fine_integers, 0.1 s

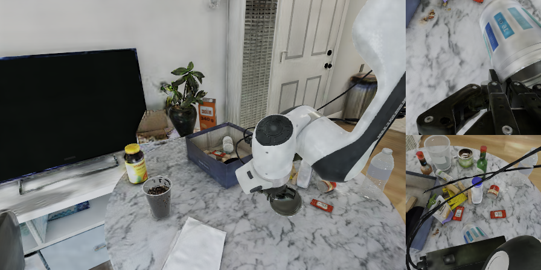R 504 97 102, 17 -45 -88, -96 -27 -5, 8. Camera 268 608 587, 65 -62 -45, -70 -71 -2
50412,9687,10242,22348,-17164,6062,817

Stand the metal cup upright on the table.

49176,8872,12075,23261,-18482,3426,22
